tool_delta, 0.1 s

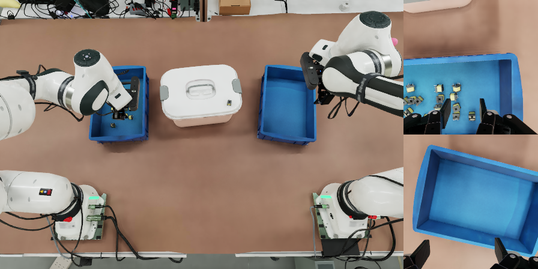R 414 800 462, 0 100 1, -12 -1 99, 90. L -319 892 430, -1 100 1, 0 1 -100, 45. Camera 1040, -1 94 35, 100 1 0

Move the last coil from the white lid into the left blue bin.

L583495458498501504500
